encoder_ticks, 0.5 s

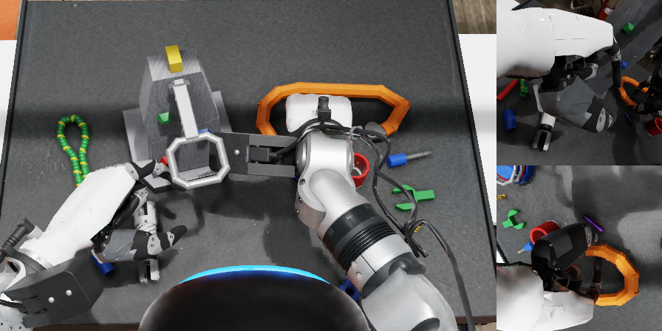R joints -54 -10 36 42 -49 36 30, 412 -71 25, 0 15 -99, 99 -11 -1, 16, tips 5 85 181, -5 118 178, -14 82 116, -32 84 115, -51 89 116. L joints 2 30 1 -8 9 -13 -26, 286 68 131, 13 -90 -41, -97 -3 -25, 38, tips -3 -70 185, -12 -126 180, -21 -81 116, -38 -83 114, -56 -87 113. Camera 2 17 861, 42 -3 -91, -1 -100 3
1433,1937,2456,2522,1493,2455,2385,16,5,85,181,-5,118,178,-14,82,116,-32,84,115,-51,89,116,2066,2394,2061,1957,2156,1903,1752,38,-3,-70,185,-12,-126,180,-21,-81,116,-38,-83,114,-56,-87,113

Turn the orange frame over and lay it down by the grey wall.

1407,1870,2482,2344,1450,2544,2550,0,5,85,181,-5,118,178,-14,82,116,-32,84,115,-51,89,116,2066,2394,2061,1957,2156,1903,1752,44,-3,-71,184,-12,-126,180,-21,-81,116,-38,-83,114,-56,-87,113
